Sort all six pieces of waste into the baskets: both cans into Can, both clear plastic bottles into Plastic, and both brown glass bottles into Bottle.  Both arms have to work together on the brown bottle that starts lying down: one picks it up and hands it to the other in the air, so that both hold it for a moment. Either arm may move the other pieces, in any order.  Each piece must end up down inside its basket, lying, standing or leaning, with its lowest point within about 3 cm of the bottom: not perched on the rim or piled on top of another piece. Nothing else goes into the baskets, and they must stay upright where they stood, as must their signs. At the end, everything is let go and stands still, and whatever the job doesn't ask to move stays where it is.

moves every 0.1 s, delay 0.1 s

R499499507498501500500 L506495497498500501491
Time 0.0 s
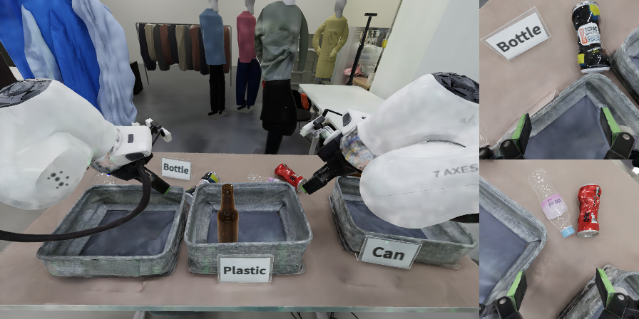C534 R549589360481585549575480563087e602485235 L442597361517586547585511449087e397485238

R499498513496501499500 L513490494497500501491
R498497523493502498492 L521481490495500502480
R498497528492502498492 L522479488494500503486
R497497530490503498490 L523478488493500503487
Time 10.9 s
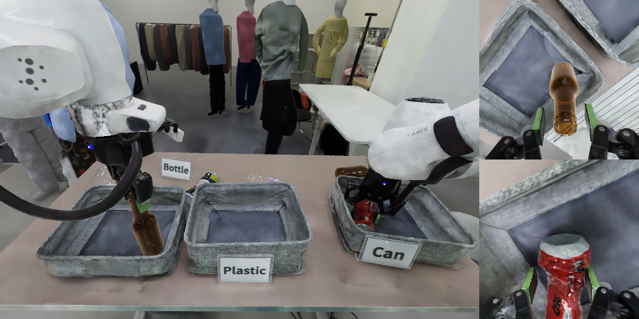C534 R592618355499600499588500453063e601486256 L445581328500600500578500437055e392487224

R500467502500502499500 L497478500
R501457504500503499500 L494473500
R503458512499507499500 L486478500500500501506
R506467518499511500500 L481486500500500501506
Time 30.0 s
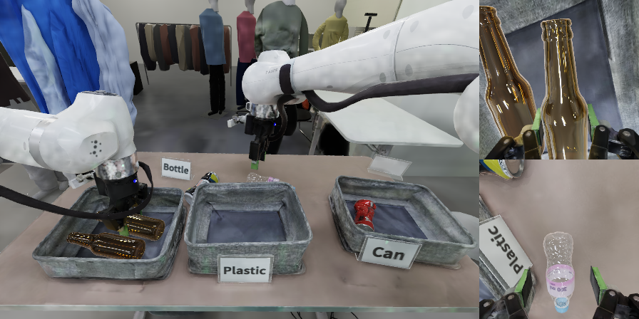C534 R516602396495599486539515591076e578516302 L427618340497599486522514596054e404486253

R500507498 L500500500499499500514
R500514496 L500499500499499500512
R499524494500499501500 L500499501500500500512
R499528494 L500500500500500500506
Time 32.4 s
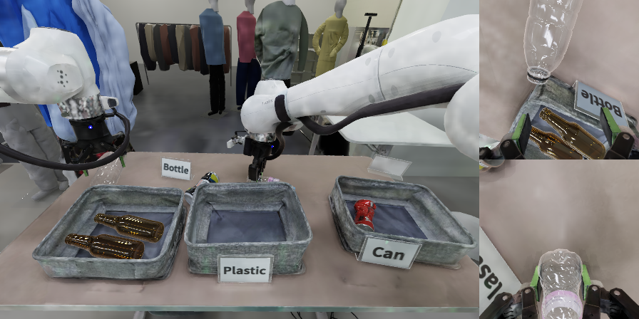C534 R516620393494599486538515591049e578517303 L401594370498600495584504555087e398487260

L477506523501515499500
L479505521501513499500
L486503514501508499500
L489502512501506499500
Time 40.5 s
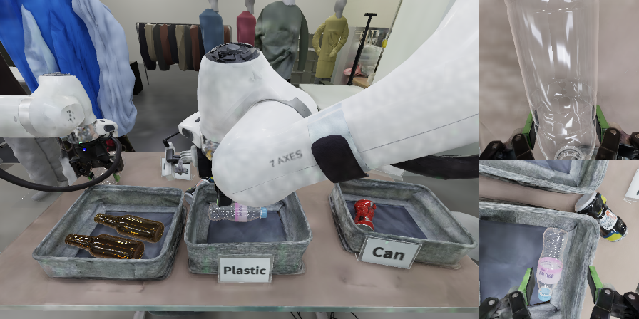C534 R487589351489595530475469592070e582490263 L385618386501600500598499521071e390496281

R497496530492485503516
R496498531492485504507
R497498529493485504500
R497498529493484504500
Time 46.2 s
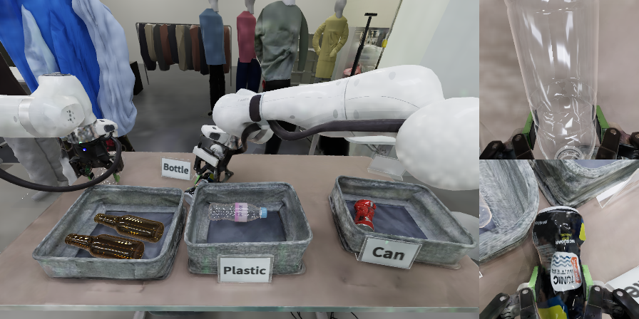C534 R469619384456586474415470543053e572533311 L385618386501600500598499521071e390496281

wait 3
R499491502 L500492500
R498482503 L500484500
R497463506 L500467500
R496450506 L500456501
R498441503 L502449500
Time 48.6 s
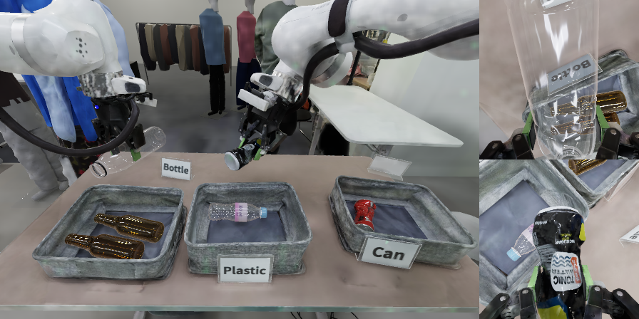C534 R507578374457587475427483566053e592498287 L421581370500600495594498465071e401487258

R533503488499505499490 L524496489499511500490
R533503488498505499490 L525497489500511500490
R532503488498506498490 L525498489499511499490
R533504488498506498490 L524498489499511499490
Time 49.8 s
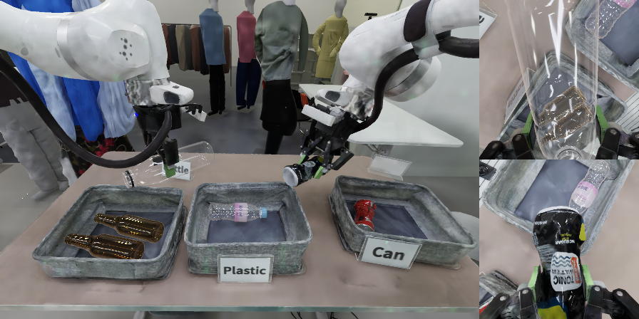C534 R548584362458588478446496584053e598488265 L452581355501600491566493425071e405486254

R533503488497506498490 L526497490499511499490
R533503488497506498490 L526497490499511499490
R533503488498506498490 L527497490499511499490
R533504488498506498490 L527497490499511499490
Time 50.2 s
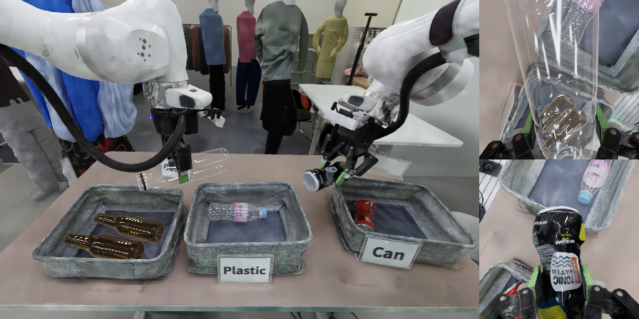C534 R561585358458588478454500589053e599487260 L462581350500599490553491415071e407487254

R533504488498506499490 L526498489499510499490
R533504488498505499490 L527497489499510499490
R533503488498505498490 L528497489499511499490
R532504488498505498490 L528497489499511499490
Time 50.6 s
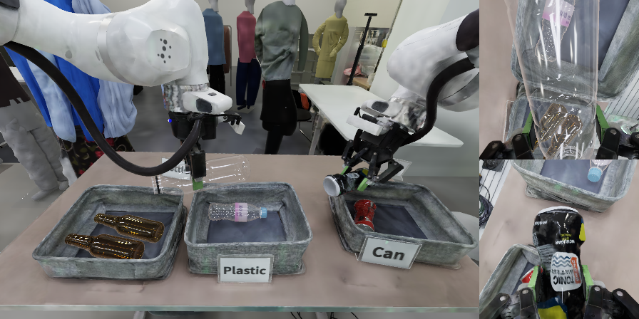C534 R575587354458588479462504592053e600486257 L473581345500599488538489408071e408487256

R532503488498505498490 L528501489500511499490
R533504488498505498490 L527503490500511499490
R532503488498505498490 L528504490499510499490
R532504488498505499490 L526509491499509499490
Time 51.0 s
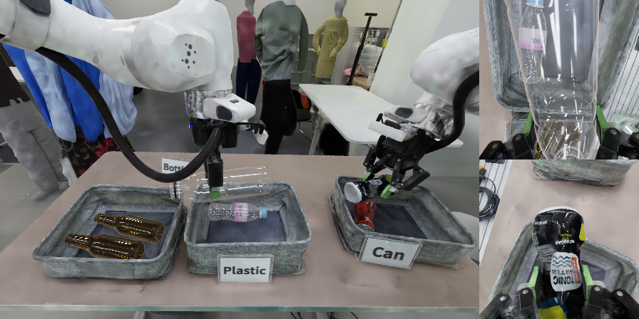C534 R589589351459589479470508595053e601486254 L485582340500599487523487403071e411488258

R533505488498505499490 L523515493500510498490
R532506489498505499490 L521518493500510498490
R530509489498505498490 L517522495500508499490
R529512489498504498490 L512525497500507499490
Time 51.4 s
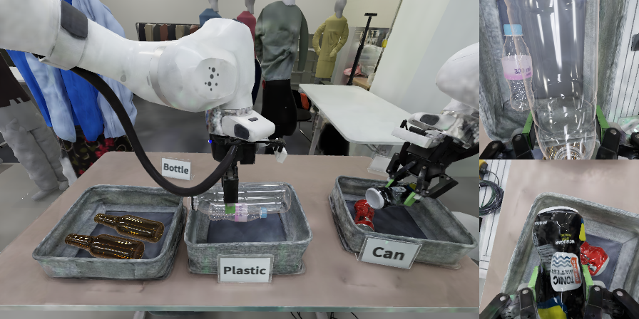C534 R602592347458589480478512597053e603485253 L494589335501599485509485401071e413490263

R529515490499504499490 L510527499500506499490
R524522493499504499490 L506529500
R518528494499503499490 L504528501
R514530495499502499490 L502528502
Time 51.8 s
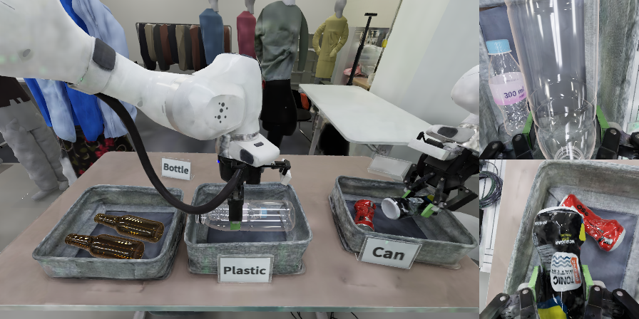C534 R613599343459589480484514598053e605486255 L497601334500599484502484401071e415492268

R509517497 L502516502
R504512499 L502509503
R499513500 L501508502
R499518500 L501512502
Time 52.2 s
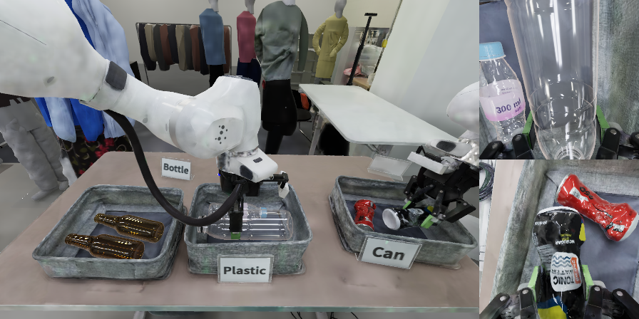C534 R616607342459589480486515598053e607487259 L497609334500599484502484401071e416493271

R500516500 L501511502
R500510500 L501506503
R499505499 L501502502
R499505500 L502503502
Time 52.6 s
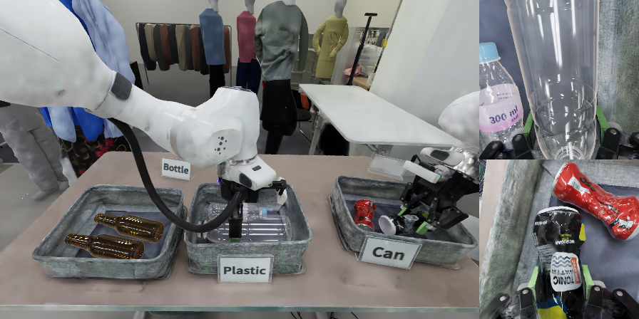C534 R616613342459589480486515598053e608487262 L497613334500599484502484401071e417494273

R499506500 L502504503
R499508500 L502505503
R499508500 L501505502
R499506500 L501504502
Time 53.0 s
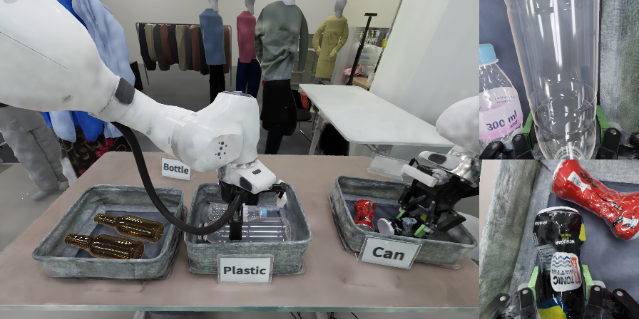C534 R616615342459589480486515598053e609488263 L497616334500599484502484401071e417495274

R499503500 L501501502
L502499503
L502498502
L502498502
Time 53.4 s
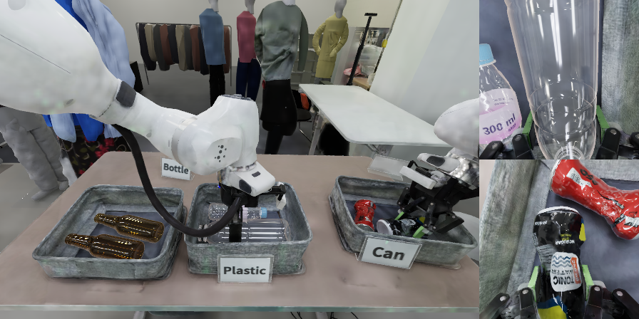C534 R616616342459589480486515598053e609488264 L497617334500599485502485401071e417495275

L502498502
L501498503
L501498502
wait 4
R500500500500501500520 L500500500500500500514
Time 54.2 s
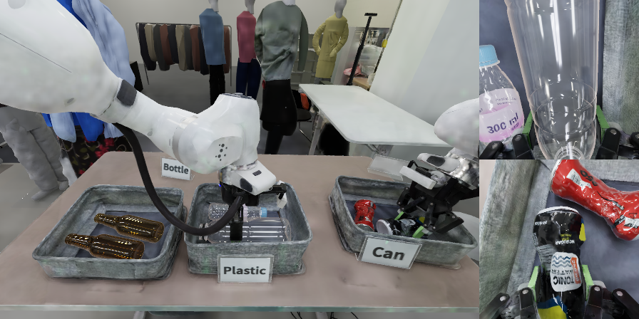C534 R616616342459589480485515598053e609488264 L497616335500599485502485401071e417495275

R500500500500501500520 L500500500500500500512
R501499500500500500520 L500500500500500500512
R501499500500500500514 L500499500500500500506
R504492502500500500505 L500492501
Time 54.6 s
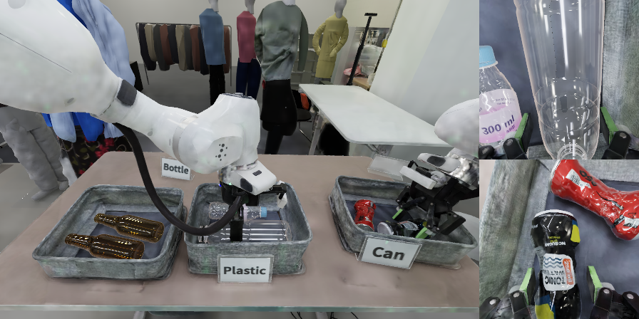C534 R616616342459589481486515598070e609488263 L497616335500599485502485401083e417495275

R507486503 L499485502
R511470504 L499470503
R512460504 L499460503
R510450504499500500514 L500451502
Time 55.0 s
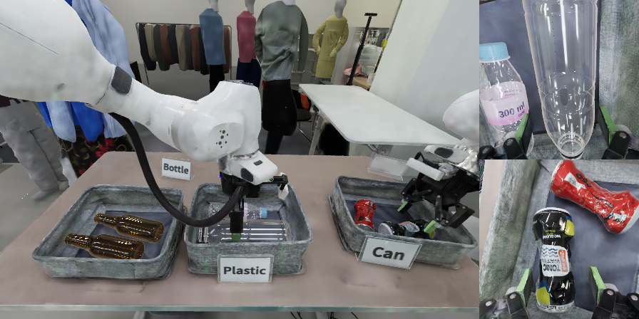C534 R619609344459589481486514598073e608487261 L497608336500599486502486401083e416494272

R507447503499500500514 L499449501
R504454501499500500513 L500456499
R502461500 L500463499
R501481499 L500482499
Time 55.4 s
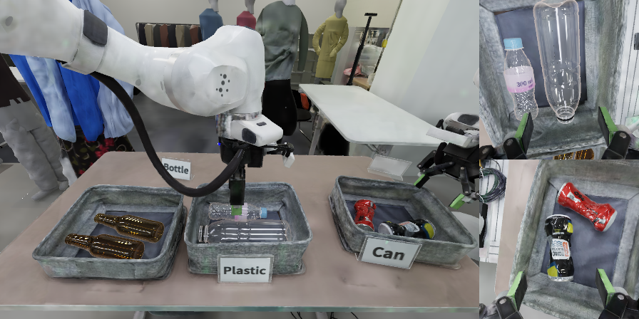C534 R622588345459589481486514598087e606486255 L497589337500599486502486401083e414491266

R501495500 L500495500
R501503499 L500503499
R501502501
hold
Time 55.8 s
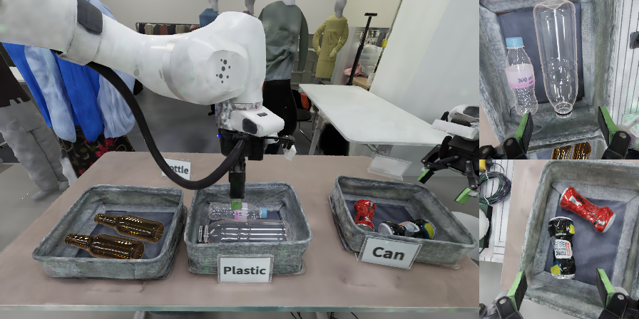C534 R622585345459589481486515598087e606486254 L497586337500599485502485401083e414491265

hold
hold
hold
hold
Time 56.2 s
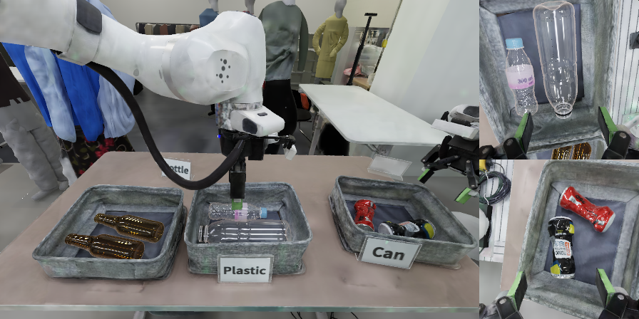C534 R622585345459589481486515598087e606486254 L497586337500599485502485401083e414491265

hold
hold
hold
hold
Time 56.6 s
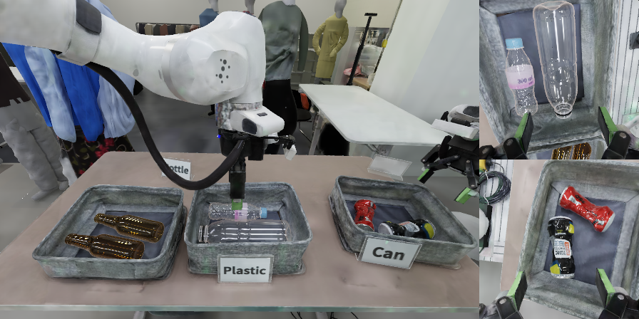C534 R622585345459589481486515598087e606486254 L497586337500599485502485401083e414491265

hold
hold
hold
hold
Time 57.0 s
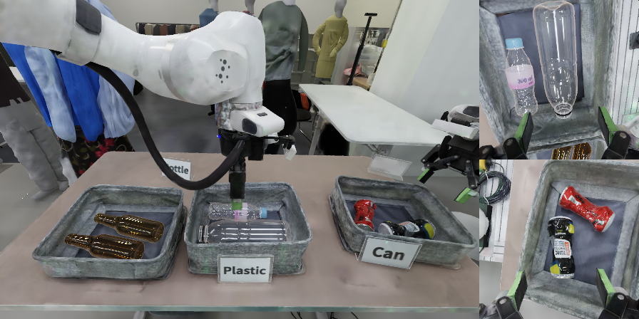C534 R622585345459589481486515598087e606486254 L497586337500599485502485401083e414491265

hold
hold
hold
hold
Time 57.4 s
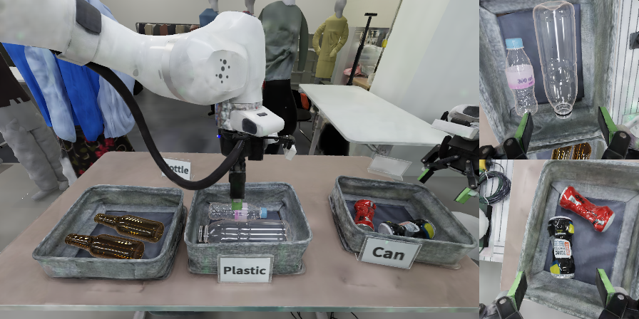C534 R622585345459589481486515598087e606486254 L497586337500599485502485401083e414491265

done
